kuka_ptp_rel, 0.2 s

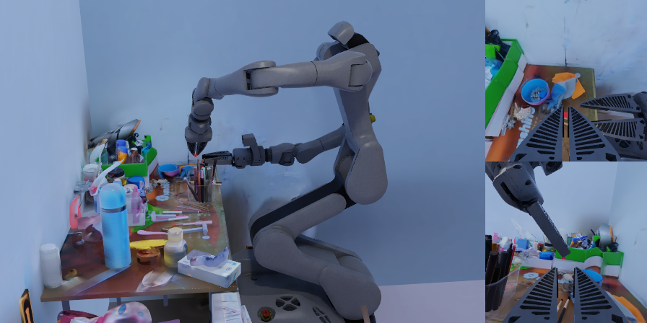R joints -110 0 0 -108 -7 22 2, 476 -201 104, 100 8 0, 8 -99 11, 29. L joints -22 22 107 -88 -75 32 -21, 519 -188 141, 8 -62 -78, -99 -10 -2, 8. Camera 556 1842 838, -10 -93 -34, -99 11 0

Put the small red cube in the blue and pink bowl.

R: GRIP(29.9)
L: PTP_REL {A1 0.44, A2 -0.70, A3 0.09, A4 1.10, A5 0.07, A6 -0.15, A7 -0.54}
L: GRIP(0.0)
